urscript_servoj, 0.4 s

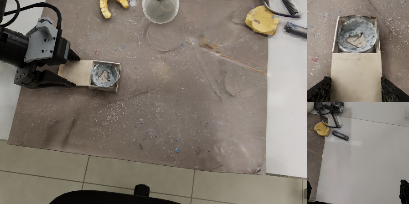R joints -12 77 99 -83 -7 -12, 281 -347 306, 48 2 -88, 3 -100 -1, 94. L joints -1 115 64 -43 49 97, 315 176 19, -7 -76 -65, -99 10 -1, 53. Camera -6 3 715, 35 2 -94, 1 -100 -2
servoj([-0.2178, 1.3476, 1.7232, -1.4531, -0.1195, -0.2142]) # right
rq_move(0) # right
servoj([-0.0153, 2.0132, 1.1210, -0.7529, 0.8584, 1.6867]) # left
rq_move(112) # left

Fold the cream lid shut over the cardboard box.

servoj([-0.1852, 1.8954, 1.2640, -0.9220, 0.4492, 1.5537]) # left
rq_move(116) # left
